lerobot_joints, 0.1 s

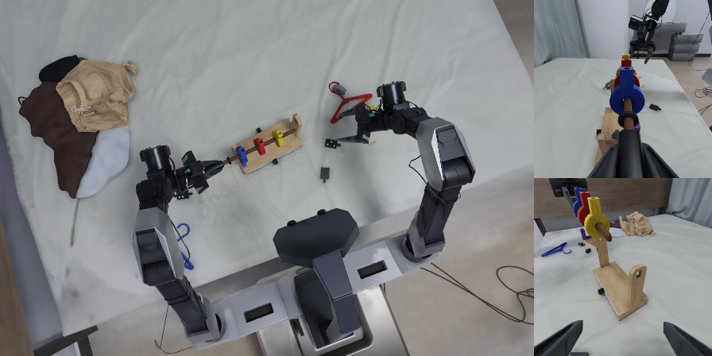R joints -6 103 -64 11 48 -59, 394 -244 231, 31 71 -64, 91 -42 -3, 73. L joints -7 108 -85 29 -52 68, 401 155 274, 10 -82 -56, -99 -12 -1, 20. Camera 173 82 1302, 14 -5 -99, -34 -94 0
{"right_j1.pos": -5.6, "right_j2.pos": 102.9, "right_j3.pos": -64.4, "right_j4.pos": 10.8, "right_j5.pos": 48.0, "right_j6.pos": -59.3, "right_grip.pos": 78, "left_j1.pos": -6.8, "left_j2.pos": 108.4, "left_j3.pos": -84.7, "left_j4.pos": 28.8, "left_j5.pos": -51.7, "left_j6.pos": 67.8, "left_grip.pos": 21}

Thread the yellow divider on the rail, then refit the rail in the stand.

{"right_j1.pos": -7.5, "right_j2.pos": 103.8, "right_j3.pos": -58.6, "right_j4.pos": 2.2, "right_j5.pos": 47.4, "right_j6.pos": -58.3, "right_grip.pos": 79, "left_j1.pos": -8.2, "left_j2.pos": 115.9, "left_j3.pos": -89.8, "left_j4.pos": 24.8, "left_j5.pos": -49.8, "left_j6.pos": 64.8, "left_grip.pos": 0}
